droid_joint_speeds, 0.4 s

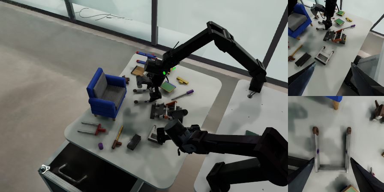R joints 25 138 98 -27 -3 -7, 471 -54 16, 30 20 -93, 56 -83 0, 94. L joints -10 61 20 -9 33 34, 237 166 131, 43 -63 -65, -83 -56 0, 93. Camera 58 757 1024, 32 -58 -75, -88 -48 0

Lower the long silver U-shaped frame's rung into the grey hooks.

[0.01, 0.00, -0.01, 0.01, 0.02, 0.01, 0.44, 0.00, 0.00, 0.00, 0.00, 0.00, 0.00, 0.00]
